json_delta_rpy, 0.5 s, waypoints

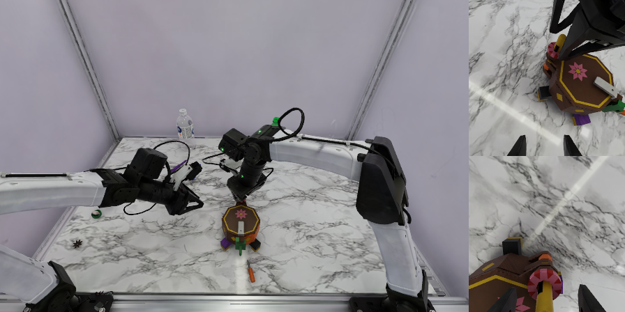R 291 -28 117, 19 15 -97, 67 -74 2, 48. L 247 105 133, 26 -74 -62, -83 -50 25, 34. Camera -174 1 659, 77 -1 -64, 0 -100 1

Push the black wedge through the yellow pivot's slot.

{"right": {"position": {"x": -21.2, "y": -29.2, "z": 70.3}, "rotation": {"roll": 3.1, "pitch": -2.1, "yaw": -0.2}, "grip": 0.51}, "left": {"position": {"x": 37.3, "y": 0.5, "z": -11.5}, "rotation": {"roll": 9.0, "pitch": 6.4, "yaw": 6.6}, "grip": 0.29}}
